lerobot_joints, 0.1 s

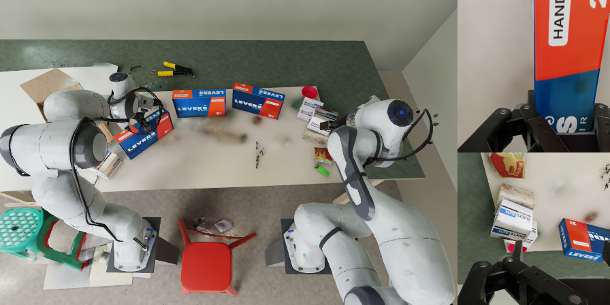R joints -3 -63 -9 -161 -3 126 -10, 344 -437 379, 46 2 -89, -2 100 1, 88. L joints -14 3 14 -137 -1 140 48, 493 391 136, -2 0 -100, 74 67 -1, 49. Camera -170 -18 1146, 46 -1 -89, 0 -100 2
{"right_j1.pos": -2.6, "right_j2.pos": -63.2, "right_j3.pos": -8.7, "right_j4.pos": -161.5, "right_j5.pos": -2.8, "right_j6.pos": 125.8, "right_j7.pos": -9.5, "right_grip.pos": 100, "left_j1.pos": -13.7, "left_j2.pos": 3.4, "left_j3.pos": 14.4, "left_j4.pos": -137.3, "left_j5.pos": -1.1, "left_j6.pos": 139.9, "left_j7.pos": 48.0, "left_grip.pos": 56}

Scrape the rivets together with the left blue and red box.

{"right_j1.pos": -2.6, "right_j2.pos": -63.2, "right_j3.pos": -8.7, "right_j4.pos": -161.5, "right_j5.pos": -2.8, "right_j6.pos": 125.8, "right_j7.pos": -9.5, "right_grip.pos": 100, "left_j1.pos": -13.3, "left_j2.pos": 5.8, "left_j3.pos": 14.6, "left_j4.pos": -134.1, "left_j5.pos": -2.2, "left_j6.pos": 140.1, "left_j7.pos": 49.2, "left_grip.pos": 11}
